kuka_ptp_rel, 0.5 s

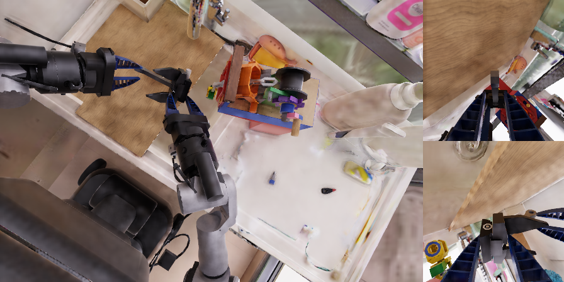R joints -12 -26 26 -127 -33 52 109, 399 21 94, 57 67 -48, -53 74 40, 42. L joints 3 37 1 -138 51 63 -25, 381 145 105, 65 -51 -56, 72 19 66, 28. Camera 249 -71 743, 15 -8 -98, 56 -81 15

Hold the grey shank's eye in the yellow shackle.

R: GRIP(0.0)
L: PTP_REL {A1 -1.96, A2 -1.38, A3 -2.31, A4 2.58, A5 -2.04, A6 -0.63, A7 0.41}
L: GRIP(28.5)
